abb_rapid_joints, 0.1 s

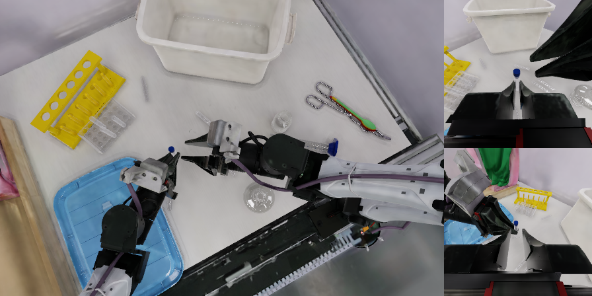R joints 42 78 25 51 -8 -1, 281 -18 171, 64 77 -4, 77 -64 0, 27. L joints -40 90 25 57 9 1, 299 20 115, 65 -75 -14, -76 -65 1, 10. Camera 141 -27 741, 19 -9 -98, -47 -88 -1
T_ROB_R: MoveAbsJ [42.3,78.2,25.0,50.6,-8.1,-0.8], vmax, fine, tool0;
T_ROB_R: g_MoveTo 27.3;
T_ROB_L: MoveAbsJ [-40.4,90.3,24.9,57.0,8.9,1.0], vmax, fine, tool0;
T_ROB_L: g_MoveTo 10.4;

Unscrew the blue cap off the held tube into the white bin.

T_ROB_R: MoveAbsJ [42.5,78.5,25.4,51.2,-8.0,-0.2], vmax, fine, tool0;
T_ROB_R: g_MoveTo 28.4;
T_ROB_L: MoveAbsJ [-40.4,89.6,25.4,57.7,8.9,1.2], vmax, fine, tool0;
T_ROB_L: g_MoveTo 0.0;
